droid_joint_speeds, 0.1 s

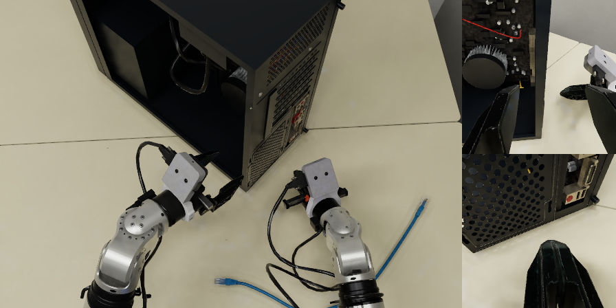R joints -41 -24 3 24 19 34 17, 446 -132 56, 83 33 -45, 36 -93 -2, 0. L joints -55 23 -6 -5 -31 56 -27, 398 5 209, 63 -75 -21, -76 -65 3, 54. Camera 75 8 938, 43 -1 -90, -3 -100 0

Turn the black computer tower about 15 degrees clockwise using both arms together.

[-0.12, 0.07, 0.00, 0.17, -0.04, -0.05, -0.09, 1.00, -0.09, -0.06, -0.02, 0.15, 0.05, -0.07, 0.01, 0.35]
